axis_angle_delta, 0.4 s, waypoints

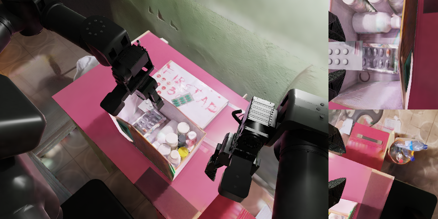R 372 -315 217, -18 -8 -98, -38 93 -1, 44. L 428 30 146, 20 3 -98, -12 99 0, 50. Camera 150 -336 876, 34 37 -86, 72 -70 -1

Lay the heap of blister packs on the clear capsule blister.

right position: 0.1 0.0 0.0; gripper: 4.5
left position: -2.3 0.6 -1.0; rotation: 0.02 -0.06 -1.00 4.4; gripper: 4.3
